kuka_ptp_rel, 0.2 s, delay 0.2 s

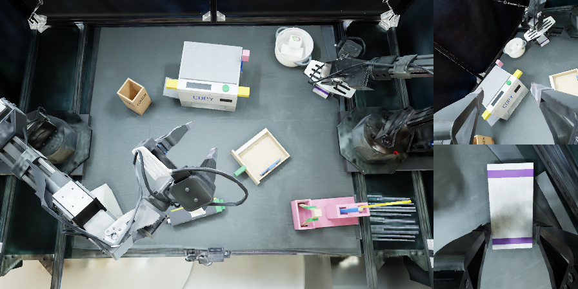R joints -39 -7 60 -31 40 111, 181 -350 14, 28 -20 -94, -56 -83 1, 48. L joints -37 14 -17 71 93 -56, -88 22 375, 77 -55 -33, -64 -59 -49, 58. Camera -236 -4 906, 25 0 -97, -1 -100 0

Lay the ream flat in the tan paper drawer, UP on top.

R: PTP_REL {A1 -0.01, A2 -0.44, A3 -0.19, A4 0.28, A5 0.48, A6 -0.40}
R: GRIP(4.1)
L: GRIP(58.6)
